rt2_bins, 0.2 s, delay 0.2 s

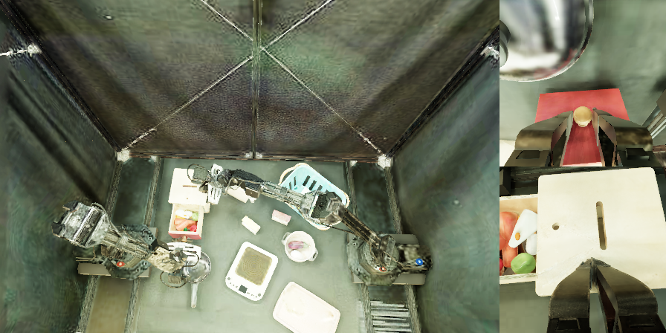R 228 204 125, 4 71 -70, 100 -6 0, 0. L 43 260 58, 51 5 -86, 3 100 8, 20. Camera -210 6 1259, 43 1 -90, 3 -100 0

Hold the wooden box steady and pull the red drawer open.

0 129 128 128 128 128 128 255 128 127 128 128 129 128 112
